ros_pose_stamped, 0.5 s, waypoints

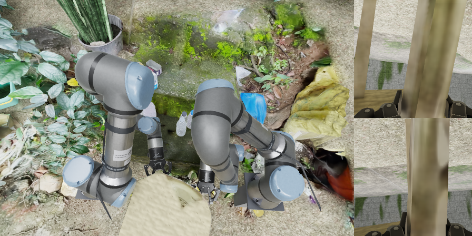R -78 -114 -43, -93 6 -36, -9 -99 6, 44. L 16 98 -42, -94 -20 -28, 24 -97 -10, 54. Camera -153 29 950, 47 1 -88, 5 -100 2
right_pose: {position: {x: -0.0783, y: -0.1135, z: -0.0428}, orientation: {x: 0.823, y: -0.057, z: -0.566, w: 0.000}}
right_gripper: {position: 0.0438}
left_pose: {position: {x: 0.0162, y: 0.0980, z: -0.0422}, orientation: {x: 0.790, y: 0.127, z: -0.599, w: 0.032}}
left_gripper: {position: 0.0539}

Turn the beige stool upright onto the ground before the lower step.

right_pose: {position: {x: -0.0813, y: -0.0957, z: -0.0608}, orientation: {x: 0.811, y: -0.065, z: -0.580, w: -0.026}}
right_gripper: {position: 0.0028}
left_pose: {position: {x: 0.0234, y: 0.1124, z: -0.0582}, orientation: {x: 0.784, y: 0.119, z: -0.609, w: 0.006}}
left_gripper: {position: 0.0121}
